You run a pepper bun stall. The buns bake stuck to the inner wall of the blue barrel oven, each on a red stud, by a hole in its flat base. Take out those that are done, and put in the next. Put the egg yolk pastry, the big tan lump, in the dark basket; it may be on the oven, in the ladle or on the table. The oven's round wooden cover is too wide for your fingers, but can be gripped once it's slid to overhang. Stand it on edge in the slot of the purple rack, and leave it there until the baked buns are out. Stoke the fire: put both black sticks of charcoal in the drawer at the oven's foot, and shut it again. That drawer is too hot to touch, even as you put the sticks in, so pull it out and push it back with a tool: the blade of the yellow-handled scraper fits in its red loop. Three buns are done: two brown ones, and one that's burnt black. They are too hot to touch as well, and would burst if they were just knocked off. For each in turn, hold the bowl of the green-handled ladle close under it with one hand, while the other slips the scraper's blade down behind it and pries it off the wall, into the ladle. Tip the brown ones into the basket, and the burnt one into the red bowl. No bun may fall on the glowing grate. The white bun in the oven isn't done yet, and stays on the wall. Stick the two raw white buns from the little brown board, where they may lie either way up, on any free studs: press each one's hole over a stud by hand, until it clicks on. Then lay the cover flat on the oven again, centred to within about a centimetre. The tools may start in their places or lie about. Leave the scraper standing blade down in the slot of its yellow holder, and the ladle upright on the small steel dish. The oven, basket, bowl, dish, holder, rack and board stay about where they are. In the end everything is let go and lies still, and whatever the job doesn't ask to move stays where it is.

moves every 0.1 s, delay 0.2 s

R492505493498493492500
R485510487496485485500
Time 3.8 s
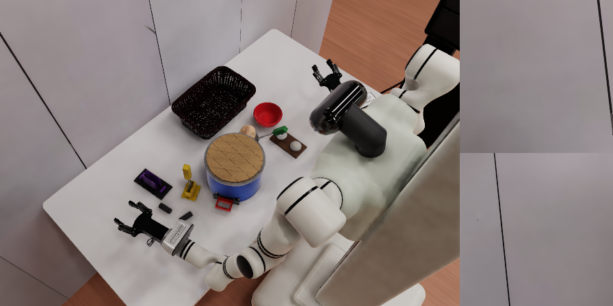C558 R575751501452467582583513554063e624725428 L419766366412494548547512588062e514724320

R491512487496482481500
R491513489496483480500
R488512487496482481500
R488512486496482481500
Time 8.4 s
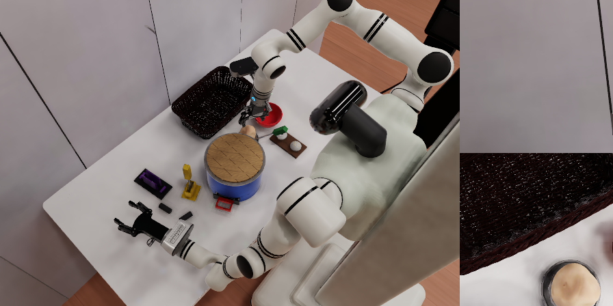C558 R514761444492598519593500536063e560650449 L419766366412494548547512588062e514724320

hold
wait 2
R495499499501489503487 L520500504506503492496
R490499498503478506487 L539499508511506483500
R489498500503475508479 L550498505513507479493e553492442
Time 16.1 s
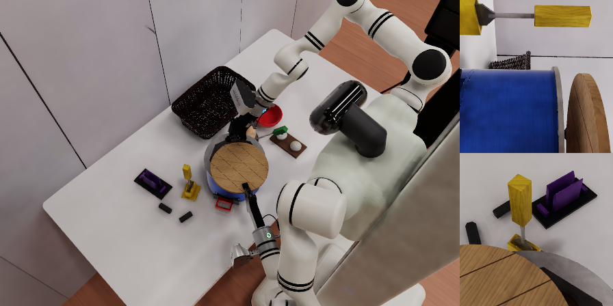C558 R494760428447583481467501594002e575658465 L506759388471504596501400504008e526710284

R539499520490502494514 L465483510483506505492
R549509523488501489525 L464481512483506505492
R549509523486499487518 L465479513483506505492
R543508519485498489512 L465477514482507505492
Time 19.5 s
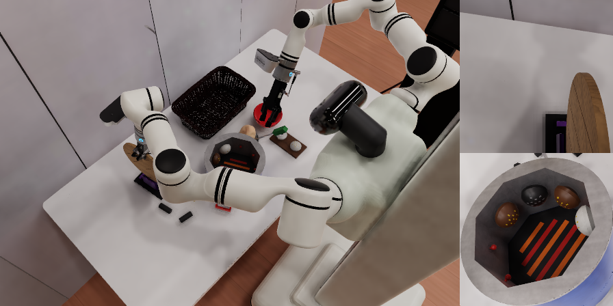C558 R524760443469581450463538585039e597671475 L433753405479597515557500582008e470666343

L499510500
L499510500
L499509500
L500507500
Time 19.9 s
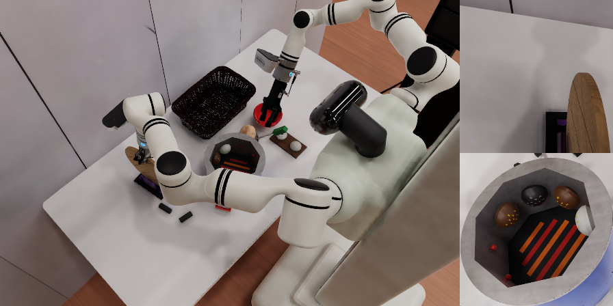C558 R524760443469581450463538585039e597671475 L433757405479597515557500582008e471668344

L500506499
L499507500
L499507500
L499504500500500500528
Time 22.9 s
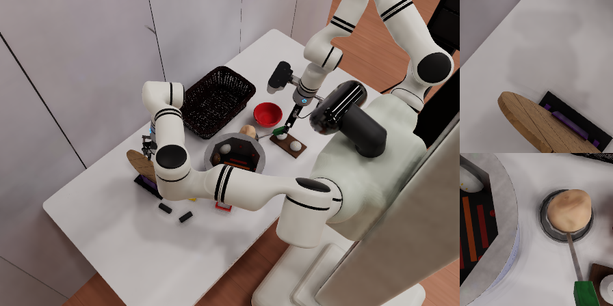C558 R542758438484598507544500590039e577634458 L442751403475596508596526490035e471662344

L507500499492524504500
L506499500492524504500
L508499500493523504500
L508500500493523504500
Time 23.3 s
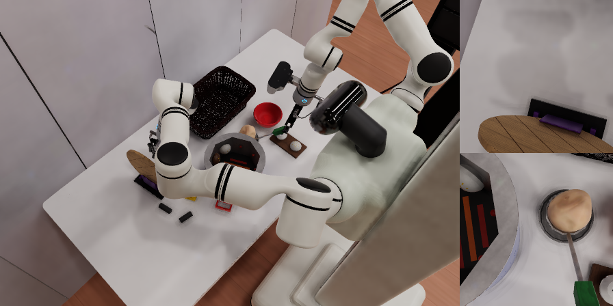C558 R542758438484598507544500590039e577634458 L445751402472596507585528455035e471661345

L508500500492524504500
L507499500492524504500
L508499500492524504500
L507499500493523504500
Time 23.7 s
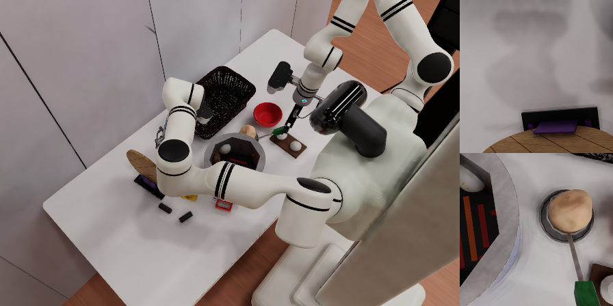C558 R542758438484598507544500590039e577634458 L448751402469595507561525425035e471661346

L507499500493523504500
L507499500492524504500
L507499500492524504500
L507499501493524504500
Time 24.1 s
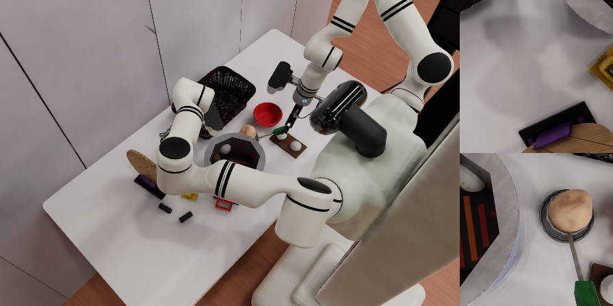C558 R542758438484598507544500590039e577634458 L451752402466594507530517406035e471660346

L506499500493524504500
L506499500493523505500
L506499501494520504500
L506499501494518503500
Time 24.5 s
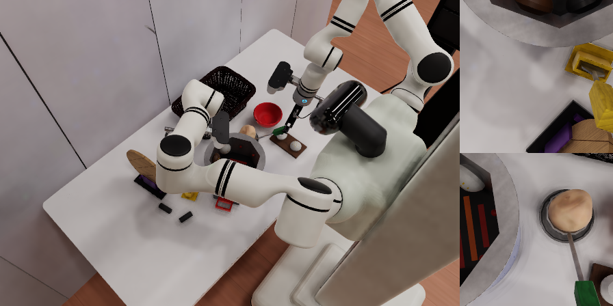C558 R542758438484598507544500590039e577634458 L454752401463593509494507400035e472658347

L503499501496512502500
L502499501498508502500
L501499501499505501500
hold
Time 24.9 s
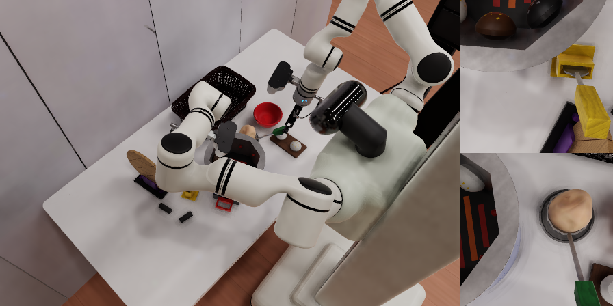C558 R542758438484598507544500590039e577634458 L456752402462592510475500403035e472658347

hold
hold
hold
hold
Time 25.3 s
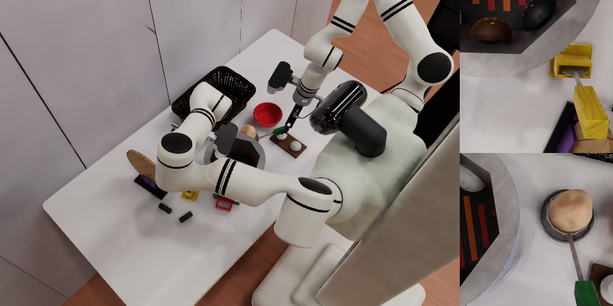C558 R542758438484598507544500590039e576635458 L456752402462592510473500404035e472658347

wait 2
R493511504 L511510496
R487520507 L519518493
R488521506 L521520492
R494517502 L513518495
R498513501 L508518497
R499511501 L506517497
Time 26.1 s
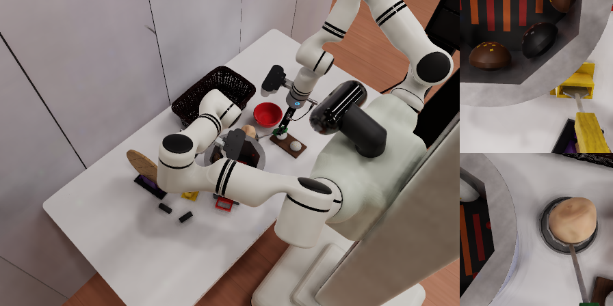C558 R538765440484598508543500590039e573640458 L462758400462592511473500404035e472661348

R499509501 L505513498
R499506500 L503509498
R500503500 L501508500
L499507500
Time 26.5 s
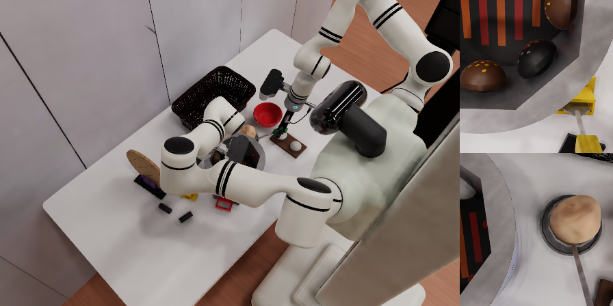C558 R538768440484598507543500590039e571643459 L464763399462592510473500404035e472665349

L498507500
L497507500
L498507500
L498506500
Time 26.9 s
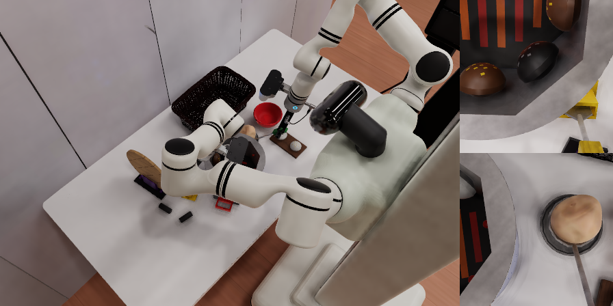C558 R537769440484598507543500590039e571643459 L463766400462592511473500404035e473666349

R500500500500500499461 L499504500500500500465
R499500500500500499461 L500502499500500501465
R499500500500501500474 L500502499500500500478
R500500500500500500483 L501502499499500500481
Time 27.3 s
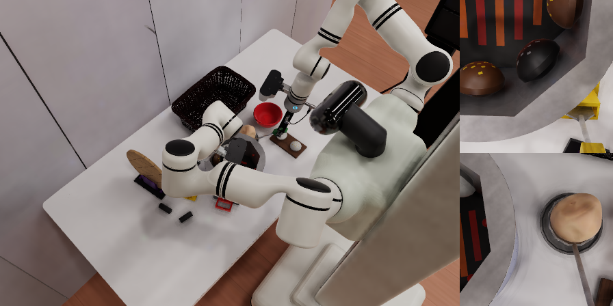C558 R537769440485599507544500590018e571643459 L462767400462592511473500404019e473667349

R500500500500499500483 L501501499499500500481
R500500500500500500483 L501501499500500500481
L501502499
hold
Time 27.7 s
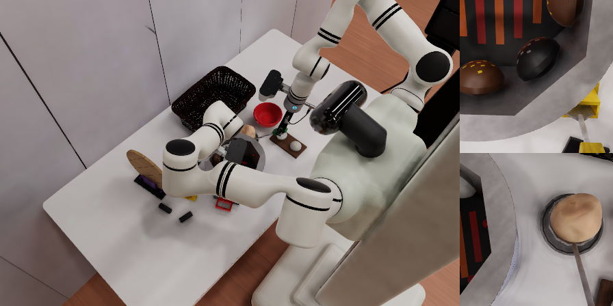C558 R537769440485599507544500590018e571643458 L462767400461592511473500404019e473667350

hold
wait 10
R500495501 L501489499
R500490501 L501477499
R499487501 L502472499500494499490
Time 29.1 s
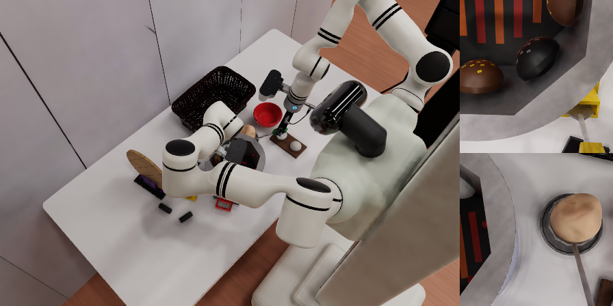C558 R538768440485599507544500590018e571642458 L463766399462592510473500404019e473666349

R498486500 L503474497501488499490
R499486500 L507484494502481498490
R499487501 L508492491502477498490
R499492501 L509497490501477498490
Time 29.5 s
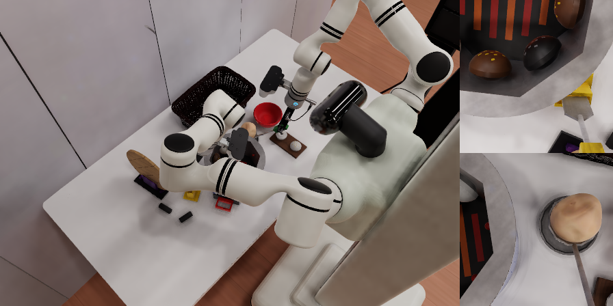C558 R538763440485599507544500590018e573639458 L465757397463593505490502400019e473662350

R499497501 L511498490501477498490
L512497489501477498490
L513497489501477497490
L514497488501476498490
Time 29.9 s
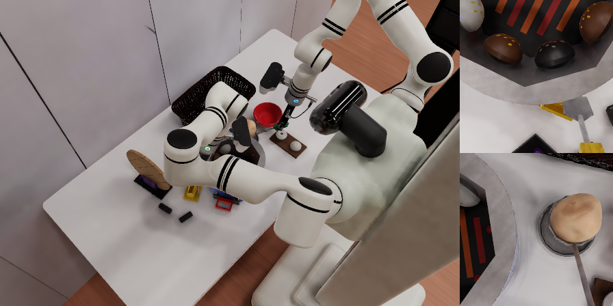C558 R537761440485599507544500590018e574637458 L469756392467594495526504403019e474662353

L515498486501476498490
L516498486501477498490
L516498485500477498490
L517498486500477497490
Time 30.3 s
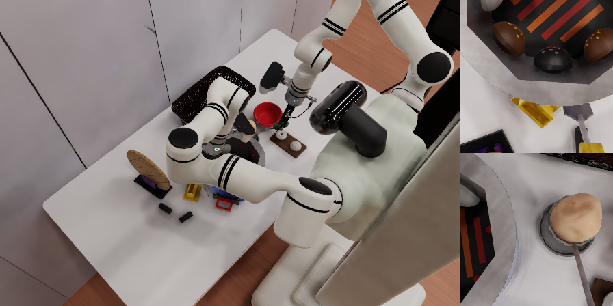C558 R537761440485599507544500590018e574637458 L476756387473595486559504419019e475664354

L517498487500476497490
L516498487500476498490
L515498487500476498490
L514498489500480498490
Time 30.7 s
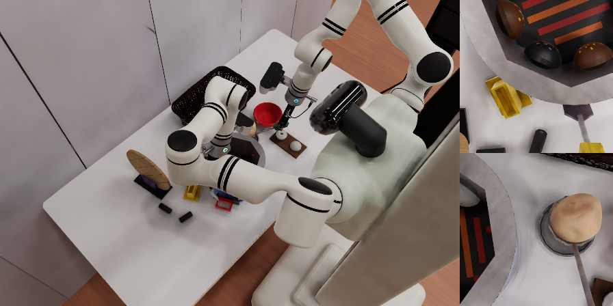C558 R537761440485599507544500590018e574637458 L483755382484596479584502445019e474665353

L511498490500483498490
L508498493501488498490
L505498495500492499490
L502499498500496500490
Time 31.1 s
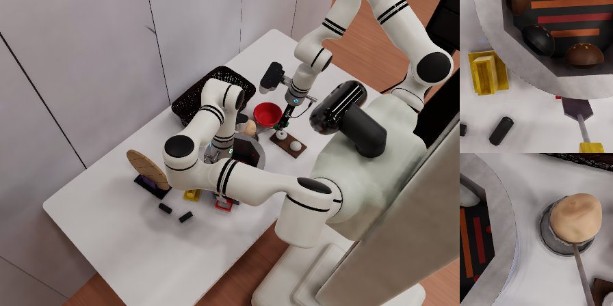C558 R537761440485599507544500590018e574637458 L489755378493597476595499468019e473666351

hold
hold
hold
hold
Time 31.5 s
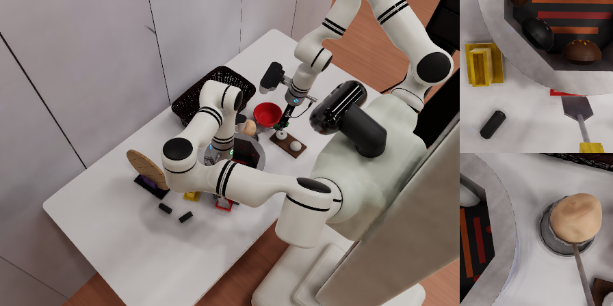C558 R537761440485599507544500590018e574637458 L489755377494597476596499472019e473667350

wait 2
L500508502
L501518503
L503521503
L503519503
L502517503
L502516502
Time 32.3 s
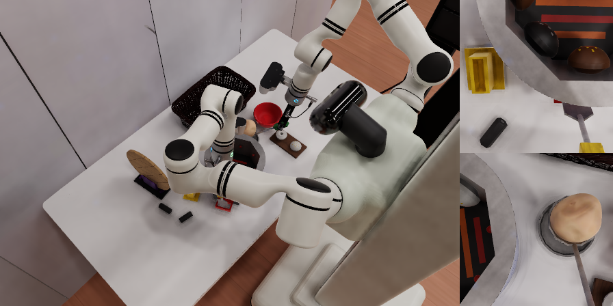C558 R537761440485599507544500590018e574637458 L489761379493597476596500472019e474670351

L500509494
L497504487
L494501479
L492501476
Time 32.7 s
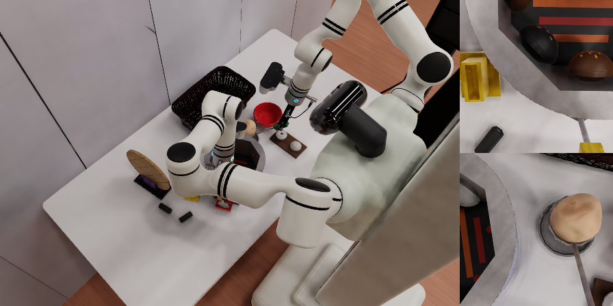C558 R537761440485599507544500590018e574637458 L489765377494597476596499471019e473672349

L491500472
L491500473
L493501478
L495501483
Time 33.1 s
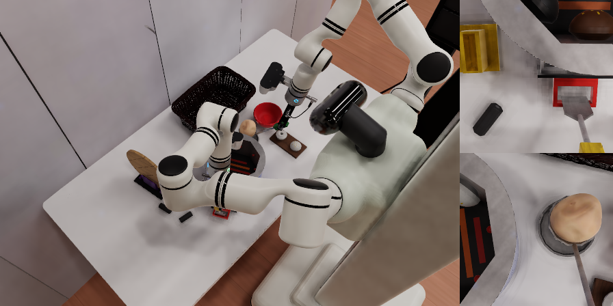C558 R537761440485599507544500590018e574637458 L487765367494597477596499471019e471671342

L497501491
L498500496
L500494501
L501488504
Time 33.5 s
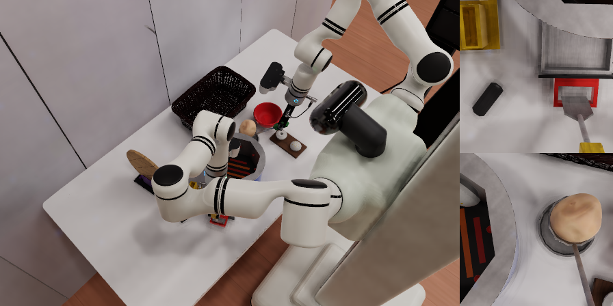C558 R537761440485599507544500590018e574637458 L485765364494597476596499472019e469670337

L500481503
L499477500
L498481498
L499486498
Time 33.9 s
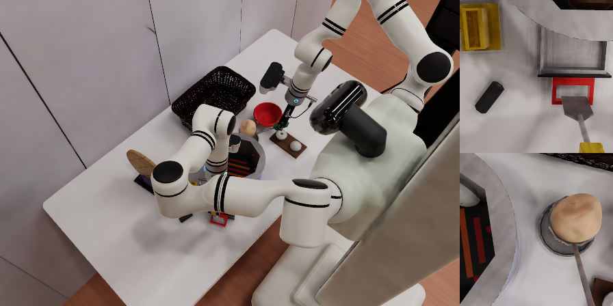C558 R537761440485599507544500590018e574637458 L486759364494597476596499472019e469667338

L500493499
L500498500
hold
hold
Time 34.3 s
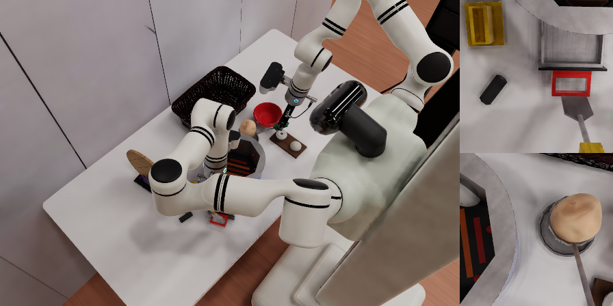C558 R537761440485599507544500590018e576636458 L485755364494597476596499472019e469664338

R494478506498504501490 L494499508499511501490
R488456512496509502490 L489499517499521503490
R482446520496514503490 L487499523500524503490
R485448520496514503490 L488499522499525502490
R482457524496516503490 L487499522499525503490
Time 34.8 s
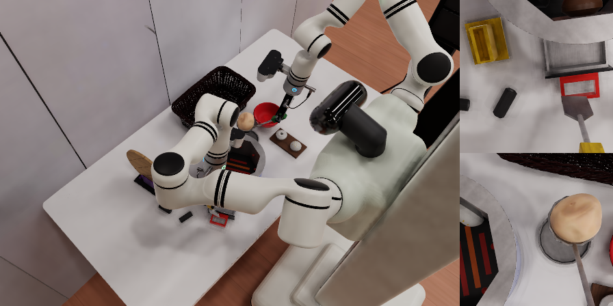C558 R533747444483599504551505586018e582632460 L482755369486596478586501449019e470664342

R477466529495519502490 L487499522499525503490
R473491533495520503490 L487500522500525503490
R472514534495520503490 L488500523500525503490
R471523534492516506490 L488499522499525503490
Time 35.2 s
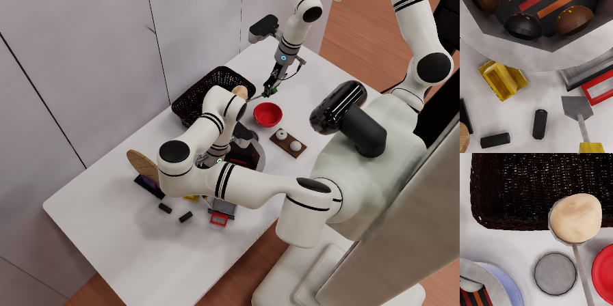C558 R523734456479598503571513570018e587631462 L475754378474595484561503421019e472663347

R467521534489512510490 L488499523499525503490
R478528525491509508490 L487499523499525503490
R489536513495506504490 L488500523499525502490
R496539501497502501490 L487499522499524503490
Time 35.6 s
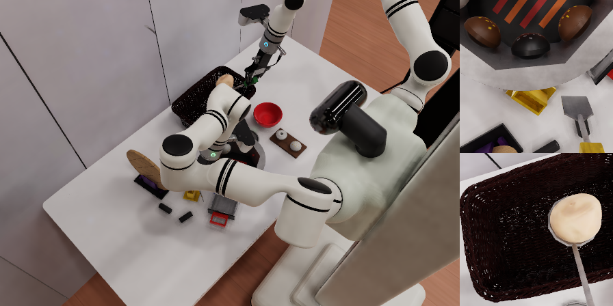C558 R510742470468595497580528553018e585642467 L470753387466594494527503404019e472662349

R498537500 L486499521499524503490
R503527499495504504490 L488499519499521502490
R502515500490509509490 L489499517499517502490
R503507504488512511490 L492499512499512502490
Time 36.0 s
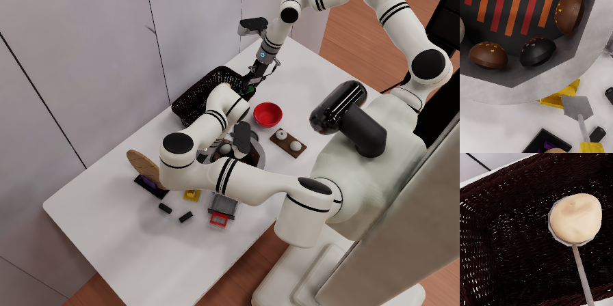C558 R509756470465593493580534550018e586652470 L466753396463593504491501400019e472660349

R505505505488512511490 L494499508500508501490
R505505504488512511490 L497500504500504501490
R505505505488512511490 L498500501
R505506504488512511490
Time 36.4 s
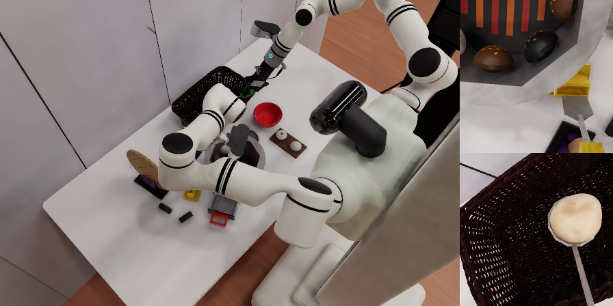C558 R510758470448584485579554530018e598660475 L463753399462592509478500402019e472660348

R506507503487512510490
R506508501487512510490
R506508500487512511490
R506508499487512511490
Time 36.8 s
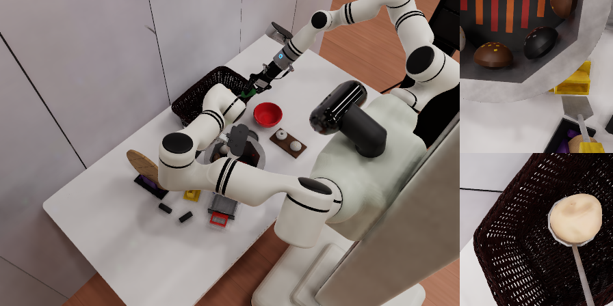C558 R510759472433571481572569508018e611672476 L463753399461592508478500402019e472660348

R506509499486512510490
R505509499486512510490
R504509498486512510490
R504509496486511511490
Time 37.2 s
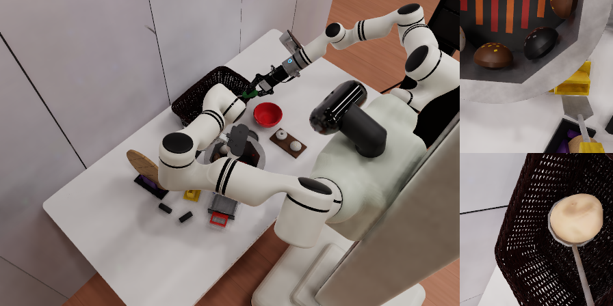C558 R512760473419556482558580484018e622687471 L463753399461592508478500402019e472660349

R503507496486511511490
R503507494486511511490
R501506494486511511490
R501507495486511511490
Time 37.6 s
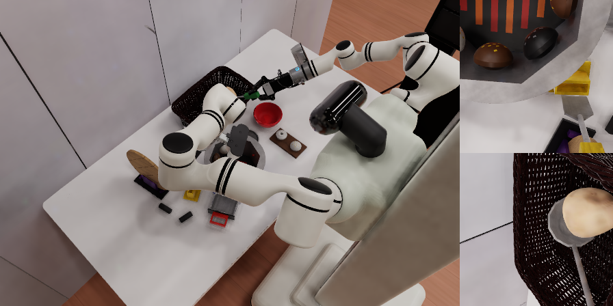C558 R513762473409539487541583463018e628702461 L463753399461592508478500402019e472660349

R500506494487511512490
R500505493486511512490
R500505493486510512490
R499503495488509511490
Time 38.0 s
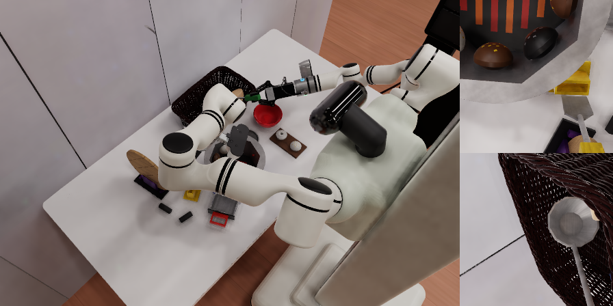C558 R514765472403523497521580443018e628714450 L463753399461592508478500402019e472660349

R499502495489508510490
R499500495492506507490
R499500496495504505490
R499499498497502503490
